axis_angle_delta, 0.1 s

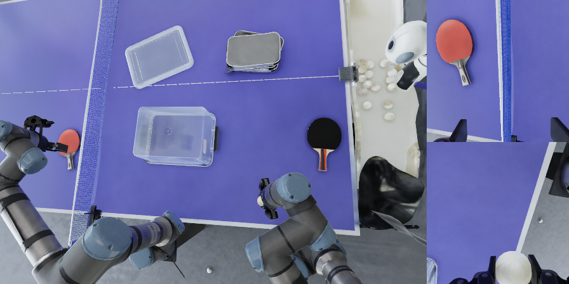R 255 -202 1027, -18 25 -95, -97 -22 12, 39. L 429 679 1097, -5 26 -97, 0 -97 -26, 87. Camera 306 -200 1943, 18 21 -96, 4 -98 -20

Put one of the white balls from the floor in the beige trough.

right position: 5.3 -0.8 0.8; rotation: -0.71 -0.61 -0.36 2.7; gripper: 3.8
left position: 0.0 0.0 0.0; rotation: 0.72 -0.65 -0.25 0.1; gripper: 8.8
